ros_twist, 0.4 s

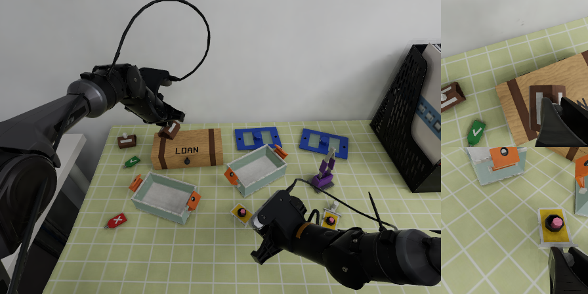R 254 -22 56, 55 50 -67, 70 -71 4, 11. L 497 196 141, 47 -16 -87, -31 -95 0, 11. Camera 13 42 567, 67 2 -74, 0 -100 -3

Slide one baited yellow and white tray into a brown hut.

right_twist: {linear: {x: 0.033, y: -0.040, z: -0.045}, angular: {x: -0.41, y: 0.30, z: 0.33}}
right_gripper: {position: 0.000}
left_twist: {linear: {x: -0.100, y: -0.055, z: -0.016}, angular: {x: -0.01, y: 0.00, z: -0.70}}
left_gripper: {position: 0.000}
